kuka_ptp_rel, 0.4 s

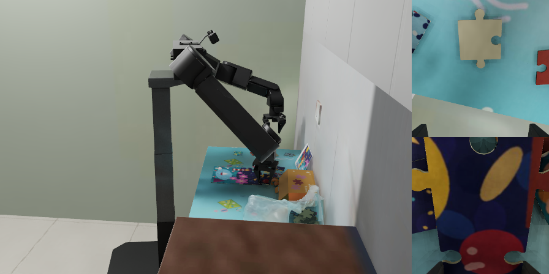R joints -45 24 94 -88 -50 -7 69, 435 -68 33, 0 0 -100, 91 -41 0, 44. L joints 54 -44 -71 65 40 -60 -56, 562 320 124, 0 -1 -100, -99 -11 0, 59. Torso joints 20. Base. Camera 56 -1615 811, 7 94 -34, 100 -8 0

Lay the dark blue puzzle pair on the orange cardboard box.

R: PTP_REL {A1 -2.28, A2 1.22, A3 -0.72, A4 -2.95, A5 -2.06, A6 0.90, A7 3.19}
R: GRIP(40.8)
L: GRIP(60.3)
